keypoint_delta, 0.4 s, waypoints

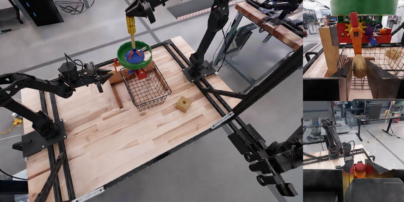R -84 301 556, -91 38 -16, -18 -2 98, 15. L -217 594 511, 90 9 42, 42 2 -91, 19. Camera 774, 1 87 50, 100 -1 0

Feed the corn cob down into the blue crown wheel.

R500518500498504515503504485 L500500500492500517508500483
